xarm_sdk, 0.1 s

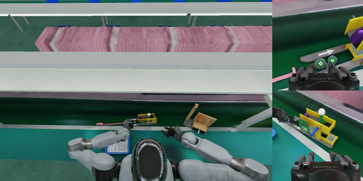R 345 -169 186, 51 44 -74, 65 -76 0, 38. L 462 125 35, 63 -14 -76, -21 -98 0, 28. Camera -81 37 1383, 57 3 -82, 2 -100 -2
right.set_servo_cartesian([344.8, -169.4, 185.6, 179.8, -42.3, 40.6])
right.set_gripper_position(313)
left.set_servo_cartesian([462.2, 125.1, 35.0, -179.9, -40.5, -12.5])
left.set_gripper_position(231)

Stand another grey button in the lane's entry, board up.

right.set_servo_cartesian([344.6, -169.5, 185.8, 179.8, -42.3, 40.6])
right.set_gripper_position(319)
left.set_servo_cartesian([466.4, 122.9, 34.9, -180.3, -40.6, -11.9])
left.set_gripper_position(198)
